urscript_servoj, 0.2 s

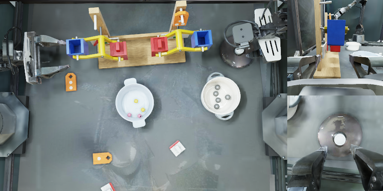R joints -69 -4 41 17 52 -88, 244 -321 64, -6 22 -97, 99 17 -2, 43. L joints 84 24 65 78 -93 -2, 201 231 114, 10 -99 5, -100 -9 3, 59. Camera -2 -9 857, 12 1 -99, 1 -100 -1
servoj([-1.1977, -0.0732, 0.7214, 0.3007, 0.8991, -1.5272]) # right
rq_move(68) # right
servoj([1.4659, 0.4171, 1.1372, 1.3644, -1.6206, -0.0426]) # left
rq_move(3) # left

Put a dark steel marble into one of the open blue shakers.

servoj([-1.1331, -0.1430, 0.7001, 0.2495, 0.9555, -1.3587]) # right
rq_move(147) # right
rq_move(1) # left
